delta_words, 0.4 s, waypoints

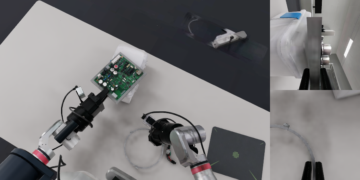R 84 1059 193, -44 86 24, 55 5 83, 5. L -122 942 337, 66 2 75, 1 -100 1, 15. Camera 1102, 0 94 35, 100 0 0

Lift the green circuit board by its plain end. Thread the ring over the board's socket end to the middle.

R right 7 up 45 near 23 tipnear 4 cw 13 tipleft 17 close 5 L left 8 up 37 near 12 tipaway 1 cw 10 tipright 1 close 15
